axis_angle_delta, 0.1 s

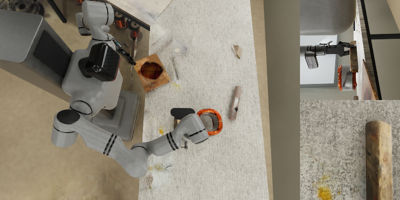R 414 -185 34, 0 -2 -100, 99 11 0, 28. L 107 211 1, 79 -62 3, 4 0 -100, 4. Camera 276 -242 859, -4 27 -96, 99 16 0

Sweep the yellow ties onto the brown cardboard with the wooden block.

right position: 0.6 -3.9 0.1; rotation: 0.02 0.01 -1.00 4.4; gripper: 0.0
left position: -1.3 -0.7 0.1; rotation: 0.11 -0.12 -0.99 3.9; gripper: 0.0
